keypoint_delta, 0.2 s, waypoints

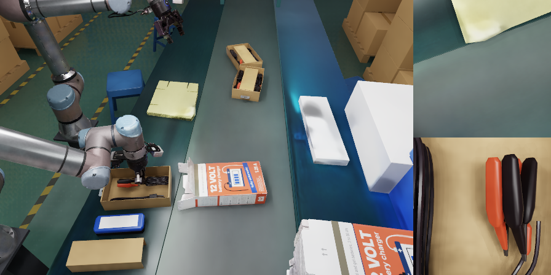R -252 898 644, 0 100 0, -7 -1 100, 5. L -125 538 1134, 44 87 -24, 47 0 88, 87. Camera 961, 0 71 70, 100 0 0

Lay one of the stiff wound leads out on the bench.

R501487490501506490496491568 L500500500502500504498500496
